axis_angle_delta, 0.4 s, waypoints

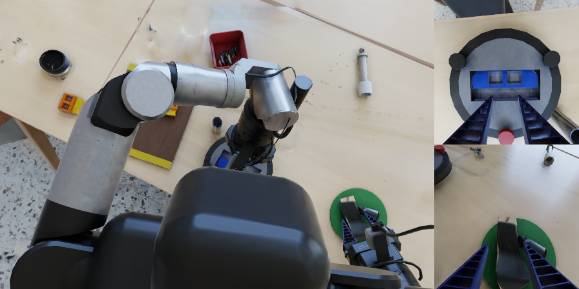R 152 -341 52, 74 28 -61, 42 -90 10, 56. L 261 -41 59, -35 13 -93, 37 93 -1, 40. Camera 92 -1 983, 21 3 -98, 14 -99 0

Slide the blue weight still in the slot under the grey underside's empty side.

right position: 0.0 0.0 0.0; rotation: 0.21 0.61 -0.76 0.1; gripper: 5.6
left position: -0.1 0.0 -0.6; rotation: 0.35 0.93 0.13 0.2
